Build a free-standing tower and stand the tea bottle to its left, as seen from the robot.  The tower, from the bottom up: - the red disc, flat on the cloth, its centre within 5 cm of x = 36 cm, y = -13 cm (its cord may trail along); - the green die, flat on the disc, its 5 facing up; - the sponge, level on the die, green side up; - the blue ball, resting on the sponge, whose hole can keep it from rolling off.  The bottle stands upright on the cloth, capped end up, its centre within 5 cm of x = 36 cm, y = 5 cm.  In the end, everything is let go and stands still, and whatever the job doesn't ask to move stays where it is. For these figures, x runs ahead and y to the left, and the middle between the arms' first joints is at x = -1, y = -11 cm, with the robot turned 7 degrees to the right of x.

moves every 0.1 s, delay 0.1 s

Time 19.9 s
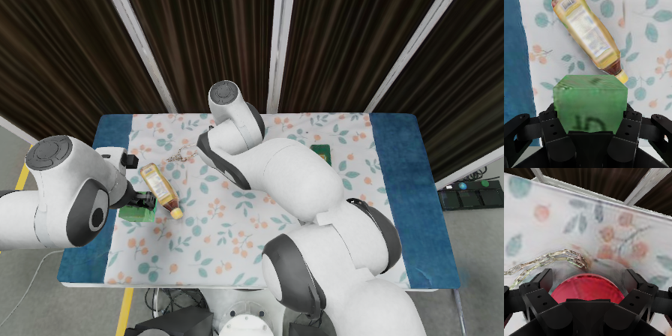C567 R470715376496598521597499523085e521611263 L413677300500600500600500498059e416548203

R498501504
R498501504
R498501504
R498501504
R498501504
R499501503
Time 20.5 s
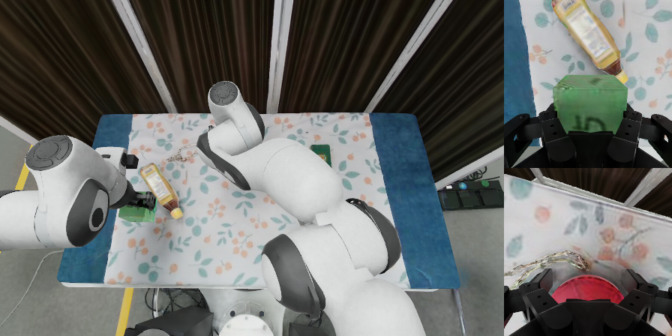C567 R470715376496597522597499523085e521611263 L413677300500600500600500498059e416548203

R499501502
hold
hold
hold
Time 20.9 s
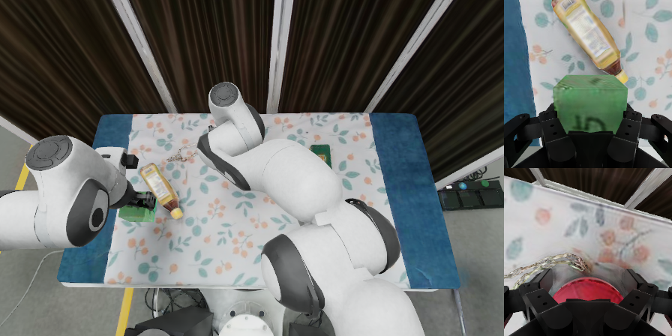C567 R469715377495597523597499523085e521611263 L413677300500600500600500498059e416548203

hold
R501499498
R502498495
R501496486500500501500
R501494477499498500500
R499494462499494500500
R497492450498490499500
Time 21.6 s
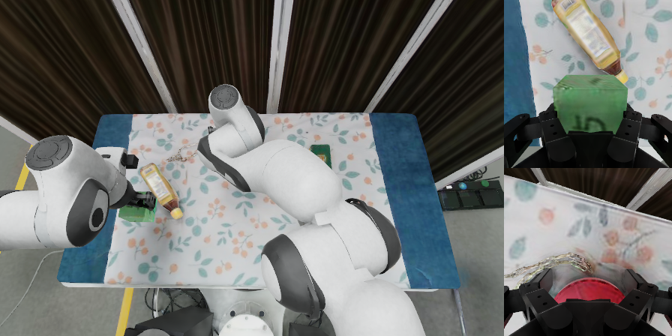C567 R468716375494597525597500525085e521609263 L413677300500600500600500498059e416548203

R498491454498492500500
R498490448497490500500
R498490444497488500500
R501491453497490500500
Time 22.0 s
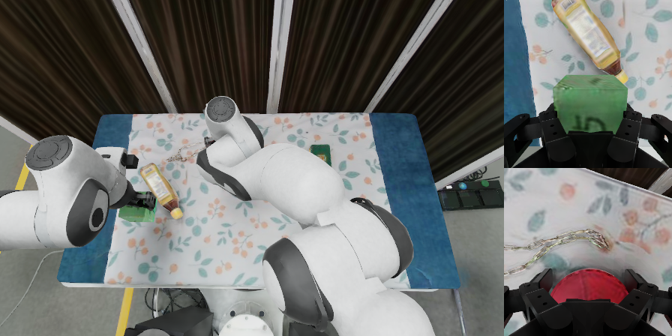C567 R465716365492597524594499533085e522602261 L413677300500600500600500498059e416548203

R501492450497489500500
R501492448498488500500
R500493443497487499500
R501494439496486499500
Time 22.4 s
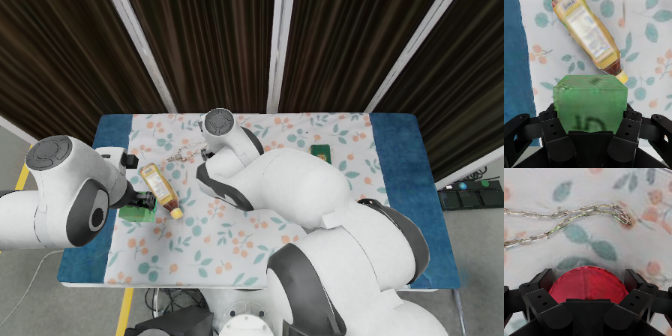C567 R463715355490597523591499542085e523595258 L413677300500600500600500498059e416548203

R502493439495486498500
R504492439495486498500
R508492441495486497500
R510492442495486497500
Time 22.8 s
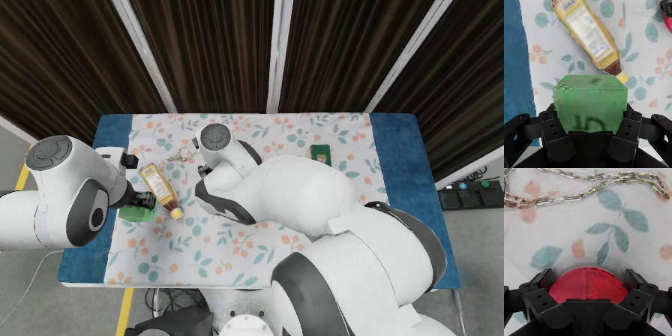C567 R460716340489598518584499555085e524588255 L413677300500600500600500498059e416548203

R513492444494488497500
R515493445494490497500
R519493446494492496500
R522493446495493496500
